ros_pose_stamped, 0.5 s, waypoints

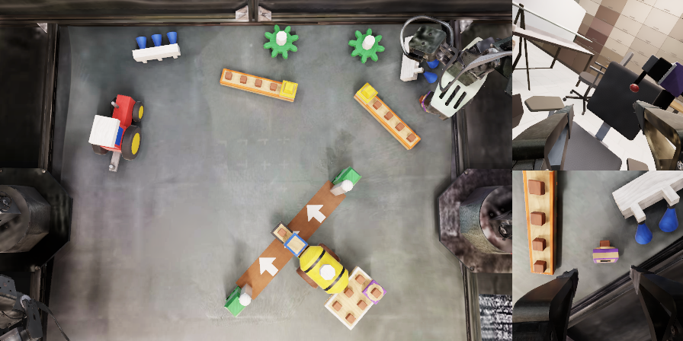R 240 -361 65, 0 2 -100, 80 -60 -1, 52. L -336 265 205, -85 -51 15, -37 78 51, 64. Camera -6 -8 861, 12 1 -99, 0 -100 -1
right_pose: {position: {x: 0.2404, y: -0.3606, z: 0.0650}, orientation: {x: -0.896, y: -0.444, z: -0.005, w: 0.010}}
right_gripper: {position: 0.0523}
left_pose: {position: {x: -0.3360, y: 0.2654, z: 0.2052}, orientation: {x: 0.334, y: -0.559, z: 0.001, w: 0.759}}
left_gripper: {position: 0.0644}

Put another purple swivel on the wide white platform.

right_pose: {position: {x: 0.2405, y: -0.3627, z: 0.0204}, orientation: {x: -0.892, y: -0.452, z: -0.004, w: 0.000}}
right_gripper: {position: 0.0538}
left_pose: {position: {x: -0.3359, y: 0.2652, z: 0.2052}, orientation: {x: 0.333, y: -0.558, z: 0.001, w: 0.760}}
left_gripper: {position: 0.0650}
